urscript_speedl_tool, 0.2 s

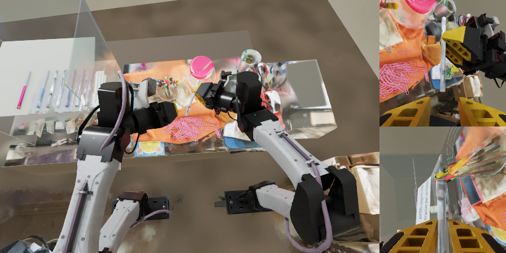R 20 566 357, -82 30 49, 27 95 -12, 8. L -60 518 264, 66 54 52, 71 -69 -18, 25. Camera 798, -1 93 38, 100 1 0

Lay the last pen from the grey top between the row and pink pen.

speedl(in_tool([-0.014, -0.004, 0.008, 0.01, -0.03, -0.01]), a=5) # right
rq_move(255) # right
speedl(in_tool([0.000, 0.006, 0.011, -0.04, -0.02, 0.00]), a=5) # left
rq_move(184) # left
